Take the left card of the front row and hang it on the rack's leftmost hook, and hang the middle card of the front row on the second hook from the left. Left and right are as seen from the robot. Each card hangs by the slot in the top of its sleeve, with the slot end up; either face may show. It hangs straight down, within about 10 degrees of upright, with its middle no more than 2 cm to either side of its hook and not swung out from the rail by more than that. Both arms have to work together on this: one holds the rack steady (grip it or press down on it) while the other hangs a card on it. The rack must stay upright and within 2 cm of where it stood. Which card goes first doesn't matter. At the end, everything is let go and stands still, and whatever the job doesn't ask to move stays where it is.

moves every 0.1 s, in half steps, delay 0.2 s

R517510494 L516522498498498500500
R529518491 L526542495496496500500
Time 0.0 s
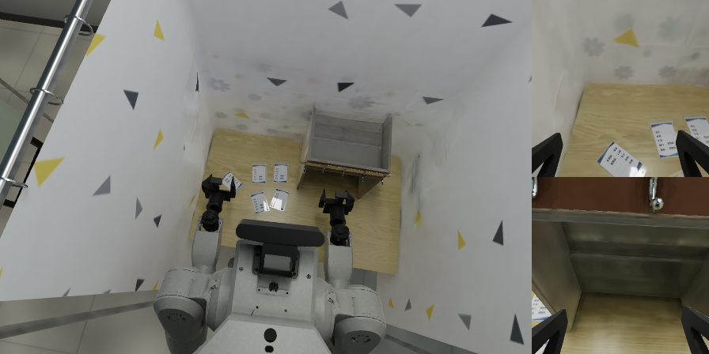C571 R575817349508539592600499492089e555802192 L457813363513536592599501486089e443802204

R558534481502504500500 L551582490484490500500
R572548476 L563604487472484497500e557506510
R578554473502504500500 L575614488465480496500e569508520
R578552477 L575612490463478496500
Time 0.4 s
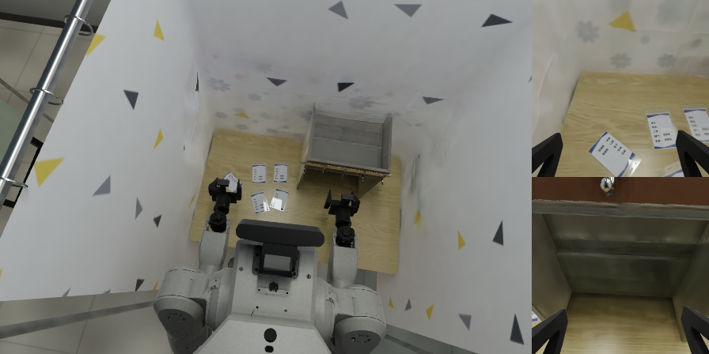C571 R584821347510537592599499490089e557802191 L464824362509543590600500490089e448803205

R545530487e517496494 L538566498480486498500e537508524
R511510495e508498497 L516522502494494499500e490506515
R492496499e498498496 L490496503e449508510
R490496499e496500498 L470500503501496506500e451506508
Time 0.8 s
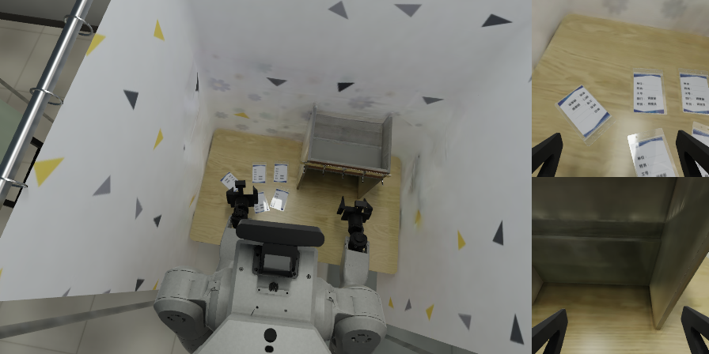C571 R598830343512538592599498488089e562801189 L479842359503561580600495501089e460804209

R528518497502502502500 L514546496486490502500
R528518497e508500503 L522542498488492501500e510508519
R520514496e506500501 L522524500494496497500e494506515
Re500500500 L502496502e463506510
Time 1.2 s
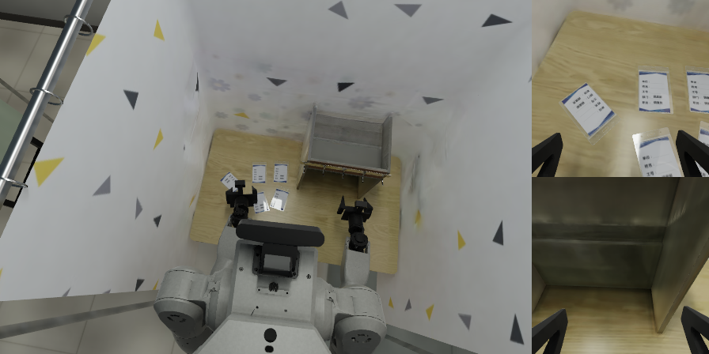C571 R599830343511536593599500488089e562801189 L477846359498563577600498505089e452805211

R494496503e498500500 L468498506503496506500e453506511
R530516499 L510546499486490504500
R532516498e513502505 L520544498486492500500e515508523
R524512497e506502503 L526526497492494497500e496506521
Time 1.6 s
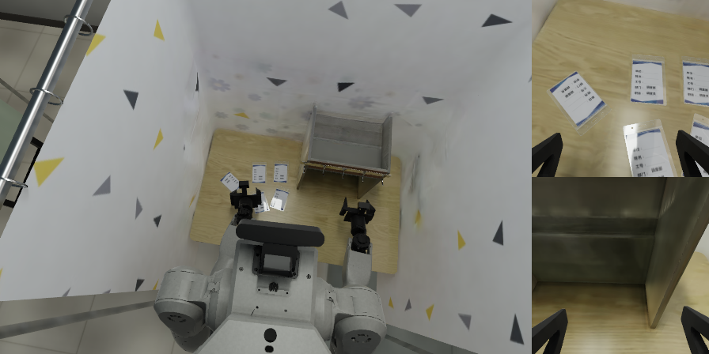C571 R601832343512536592599500488089e563801189 L479849359497566575600498506089e451806213

R504500502e500500502 L508496501e463506514
R498496502e498500500 L476500505e451504515
R531514511502502500500 L506548499486490502500
R531516509e512506515 L516548496486492500500e511508525
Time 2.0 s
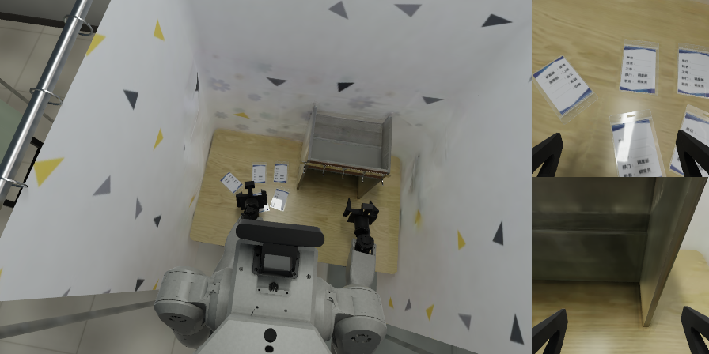C571 R605834342512537592599500487089e565801190 L485853358497570571600496508089e451807217

R521510506e509504511 L524528495492494497500e494506521
Re504500502 L510496499e462504516
Re500500500 L482500502e452504517
R535516506 L506548499486490502500
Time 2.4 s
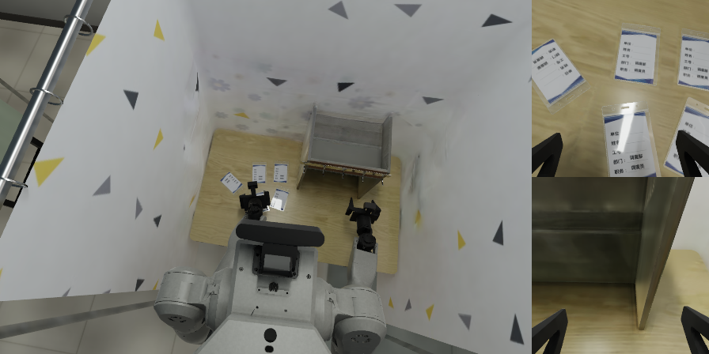C571 R609836344513536592599500487089e566802192 L489859357496575566599496511089e451809221

R535518506e514506515 L518548496486492500500e515508526
R527512505e509504511 L526528495492496497500e498506522
R502498504e500502502 L512496499e464504518
R523510528502502500500 L502544496486492502500
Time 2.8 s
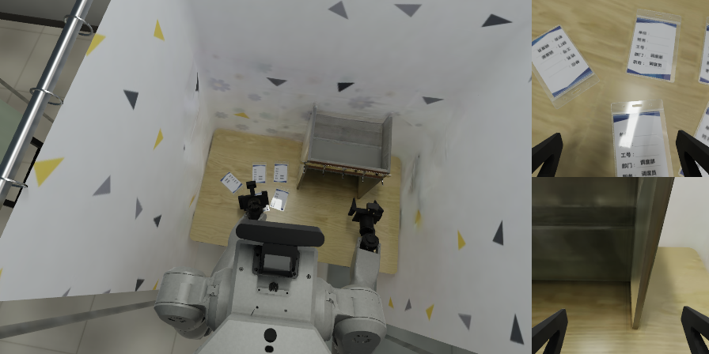C571 R613839344513536592599500486089e568803194 L489865357492578562599498516089e450810225

R523512528e513510529 L496544498486490504500e507506525
R516506520e508508521 L508526497492494499500e496504521
R530508531502502500500 L528538495488492497500
R527514523e513508529 L513542494488492499500e505504526
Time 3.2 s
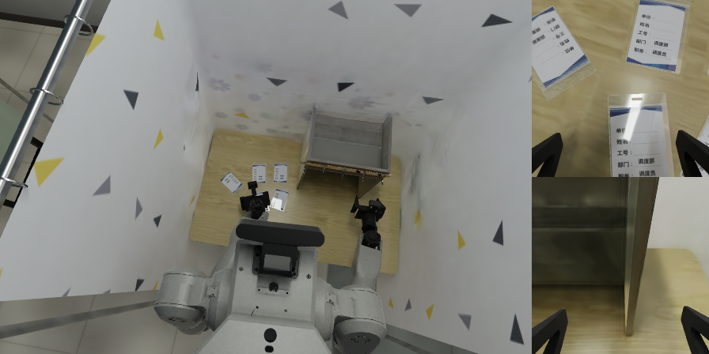C571 R616840348514536592599500485089e569804198 L489871357489581557598500519089e450811229

R525514547 L506546495486492500500
R523504566504502500500 L508538499488494499500
R521506564 L502534496490494501500
R508498553 L498516496496496500500
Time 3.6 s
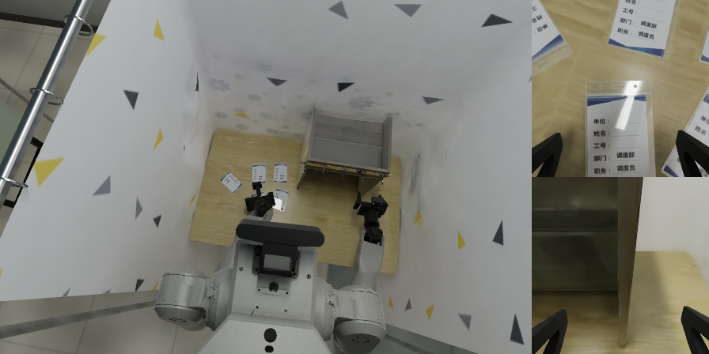C571 R621843353515536592599500484089e572806203 L494877356490585551598499522089e452811232

R503496528
R503500508 L498502496
R502502500 L495502494
L495504494
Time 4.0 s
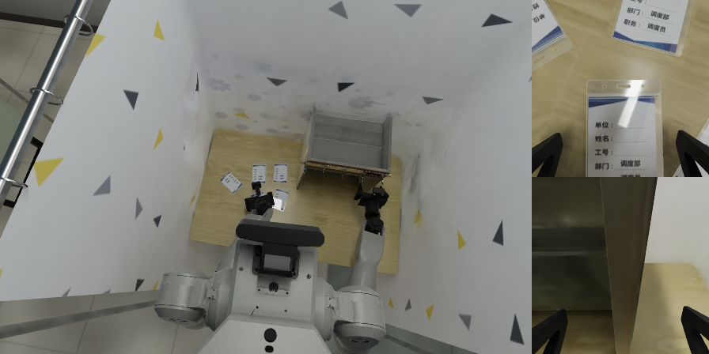C571 R622842362515533593599501484089e573808212 L493880357488587549597500524089e454811234

L498502496
hold
hold
hold
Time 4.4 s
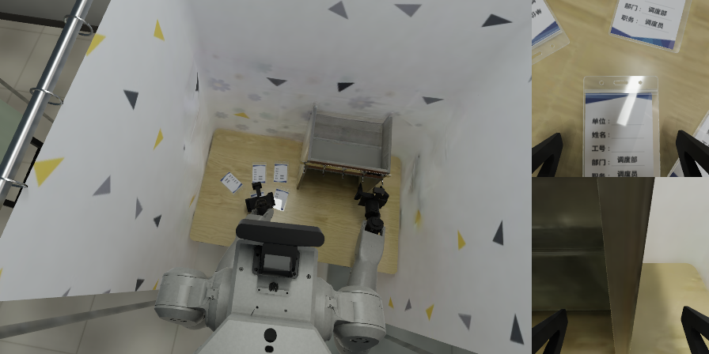C571 R622842362515533593599501484089e573808212 L494880356488587548597500524089e454811234

hold
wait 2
L502506500
L502512502
L504514502
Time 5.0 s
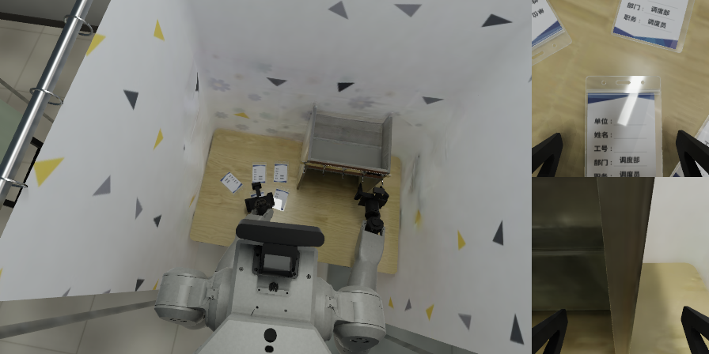C571 R622842362515534593599501484089e573808212 L493881356488587548597500524089e454811234

L504516502500502500500
L504516502
L504516502500504500500
L500512500
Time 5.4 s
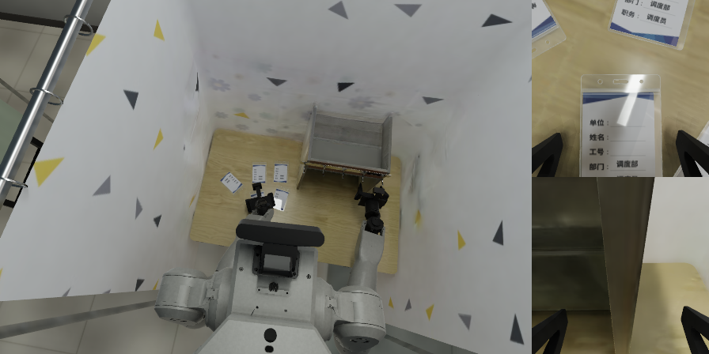C571 R622842362515534593599501484089e573808212 L494883356488587548597500524089e454812235

L500512500e508500499
L500514500e510500499
L502518498
L502518500
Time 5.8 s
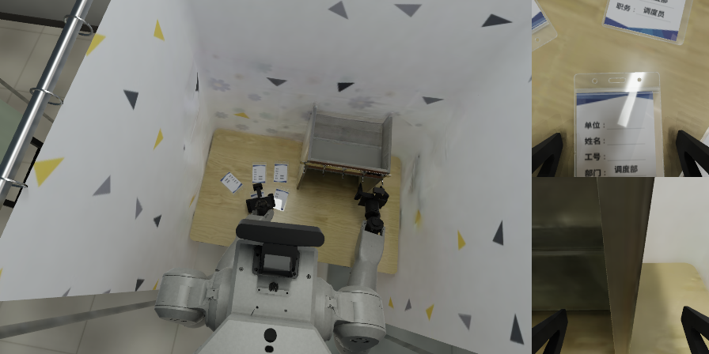C571 R622842362515534593599501484089e573808212 L494886356489587548598500522089e453812236

L502516500
L500500500
L500500500500500500500
hold
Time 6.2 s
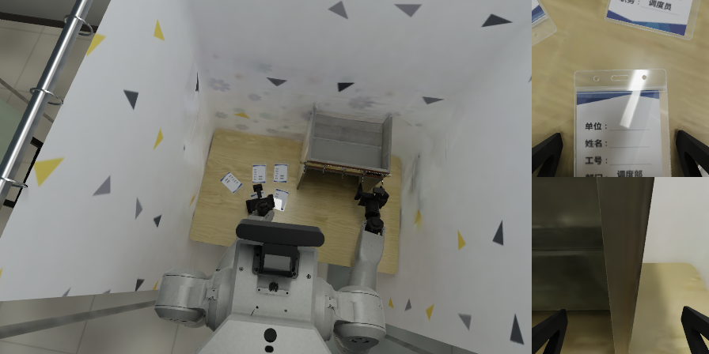C571 R622842362515534593599501484089e573808212 L494888356487587548597502522089e454812236

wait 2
L500508498
L500514500
L500514498
L500510500
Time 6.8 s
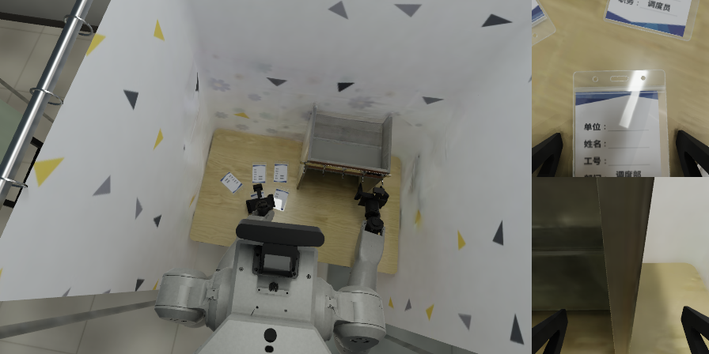C571 R622842362515534593599501484089e573808212 L494888356487586549597501523089e454812236

L502510498
L502510498
L504510500
L502510498
L502510500
L502510498
L504510498
L504512500
L502512500499500494500
L504512498499500494500
L504512498499500494500
L500500500500500500500
hold
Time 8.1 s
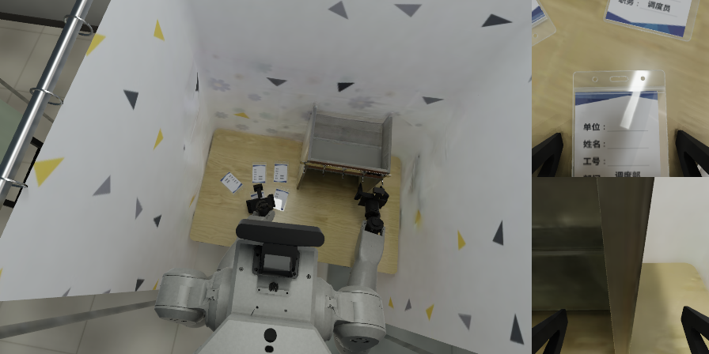C571 R622842362515534593599501484089e573808212 L494888356487586549597502523089e454812236

L500500498
hold
L500506500500500500495
L500512500500500498495
L500510500500500498495
L502510498500500498495
L502510498500500498495
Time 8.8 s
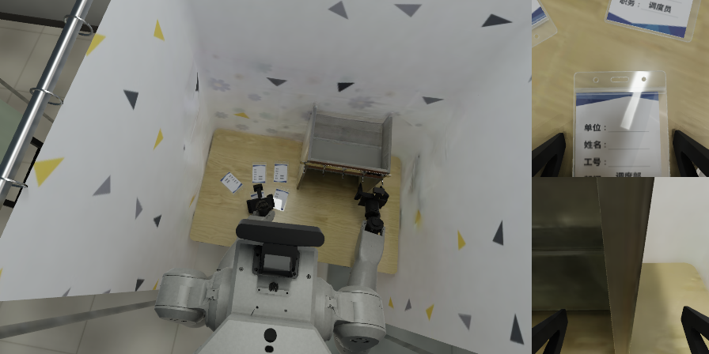C571 R622842362515534593599501484089e573808212 L494888356486586549597502523084e454812236

L502512498500500498495
L504510498498502498495
L504510496498502498495
L504510496498502496495
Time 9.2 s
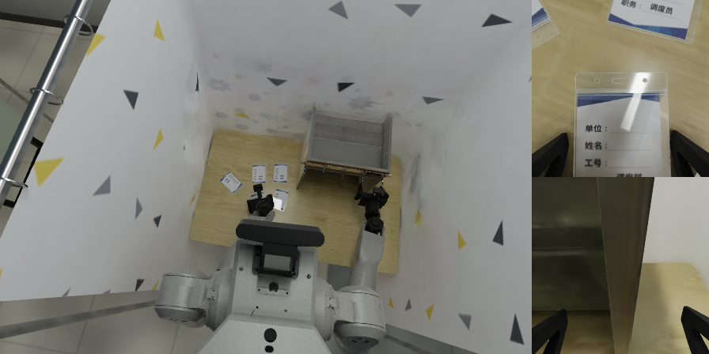C571 R622842362515534593599501484089e573808212 L494888356486586550597502524079e454812236

L502510498500500496495
L502510498500500496495
L504510498498502498495
L504512496498502500495
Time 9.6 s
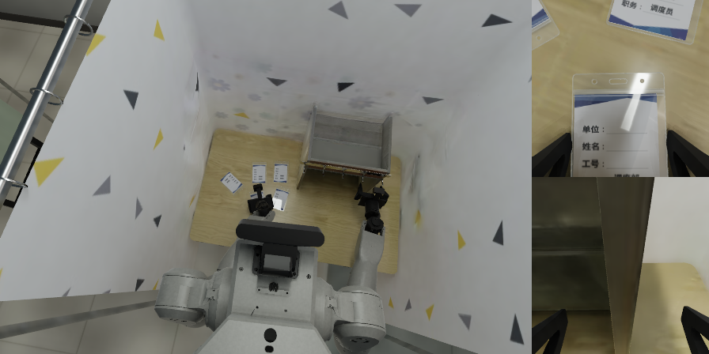C571 R622842362515534593599501484089e573808212 L493888356486586550597502524074e454812236

Re498500500 L504512496498502500508e491502507
L504514496496500502500
L498514498
L502514498
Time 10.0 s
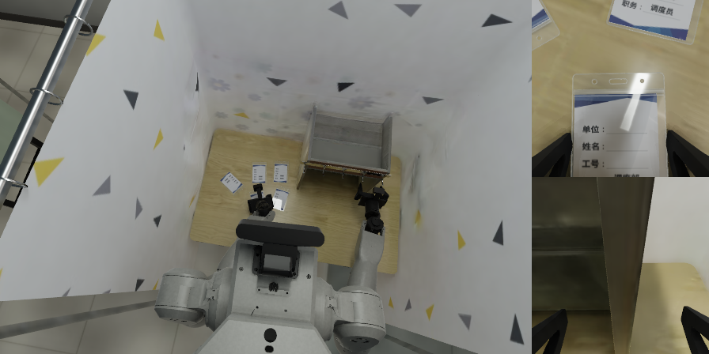C571 R622842362515534593599500484089e573808212 L494887356485586550597503524074e454812236

L502514496
L502514496
L502514496
L502514496
L502514496
L502514496
R502500500500502500495 L500498498
R502500500500502500495 L498482498500500500500
R502500500500500500495 L502470502506504501500
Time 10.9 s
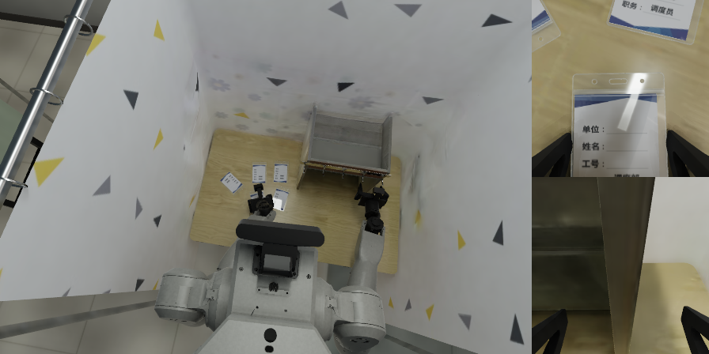C571 R622842362515534593599500484089e573808212 L494887356484585549597504524074e454812237

R500500500500500500495 L509464505510508503500
R500500500500500500495 L513460505517512506500
R500500500500500500495 L519454506523516506500
R500500500500500500495 L523450506525518507500
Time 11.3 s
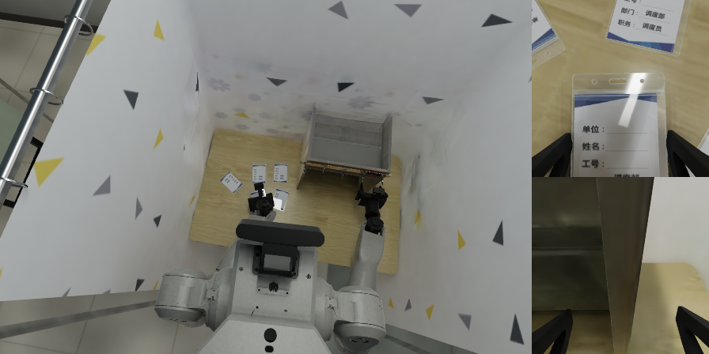C571 R622842362516534593599500483080e573808212 L494882358485583553598504521074e452812236

R500500500500500500495 L519452506523516507500
R500500500500500500495 L519454508525514507500
R500500500500500500495 L523456509525514507500
R500500500500500500495e500500500 L513476505515510504500e475500507
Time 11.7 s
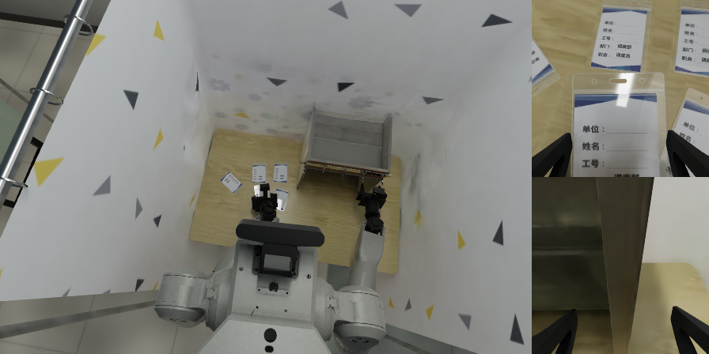C571 R622842362516534593599500483072e573808212 L499872359488572568599506511074e445811234

R500500500500500500495 L513476505517510504500
R500500500500500500495e500500500 L509480507512506503500e483500508
R500500500500500500495 L513470511517508506500e483500508
R500500500500500500495 L525464509523510506500
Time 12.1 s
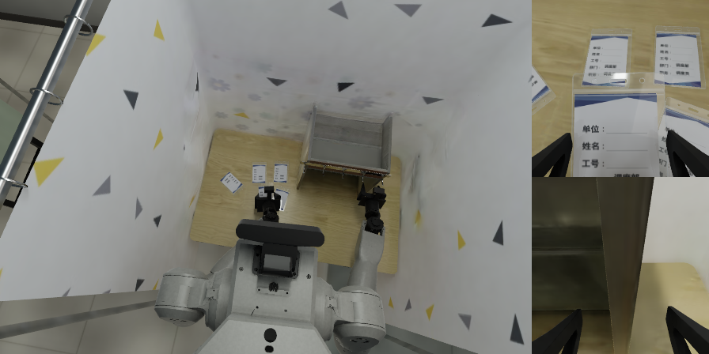C571 R622842362516534593599500483064e573808212 L503867359491563577600509505074e441811235

R500500500500500500495 L535456508529514505500
R500500500500500500495 L527462507527514503500
R500500500500500500495 L523462507527512505500
R500500500500500500495 L525462507529512505500
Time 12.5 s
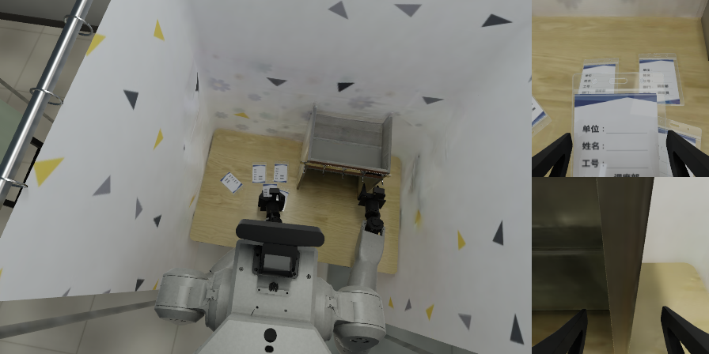C571 R622842362516534593599500483057e573808212 L508860361495550586599511499074e438811236

R500500500500500500495 L531462507528512503500
R500500500500500500495 L530466503528512503500
R500500500500500500495 L527466503528512503500
R500500500500500500495 L528466501528512501500
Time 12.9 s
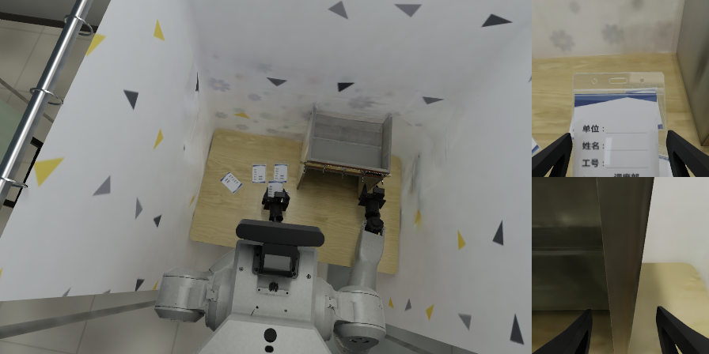C571 R622842362516534593599500483050e573808212 L513853362501535594599514494074e435811238

R500500500500500500495 L528464501528512501500
R500500500500500500495 L530464499528512501500
R500500500500500500495 L530462499528512501500
R500500500500500500495 L530462497526510499500
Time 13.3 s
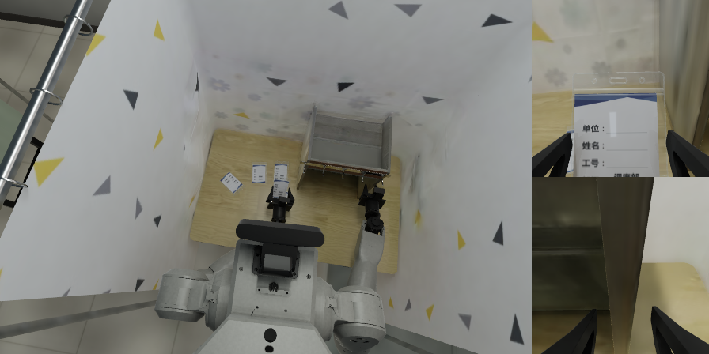C571 R622842362516534593599500483041e573808212 L520845361510513599598516487074e433811242

R500500500500500500495 L532460494528512497500
R500500500500500500495 L535460490528512495500
R500500500500500500495 L535460488528514495500
R500500500500500500495 L535458486526514495500
